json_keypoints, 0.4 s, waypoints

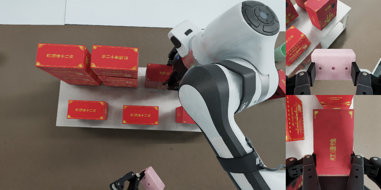R 619 -81 288, -4 29 -96, 100 -5 -6, 53. L 311 -20 375, 37 -49 -79, -80 -60 0, 54. Camera 473 13 876, 14 -3 -99, 1 -100 3
{"right": {"points": [624.0, -115.6, 402.8, 582.6, -79.4, 290.2, 654.8, -83.3, 285.7]}, "left": {"points": [266.6, 38.3, 470.0, 281.3, -42.8, 375.2, 340.7, 2.1, 375.2]}}

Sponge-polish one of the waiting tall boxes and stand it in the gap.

{"right": {"points": [625.2, -120.4, 392.5, 607.8, -88.7, 276.9, 640.7, -89.6, 276.4]}, "left": {"points": [266.6, 38.3, 470.0, 297.4, -30.6, 375.2, 324.5, -10.1, 375.2]}}
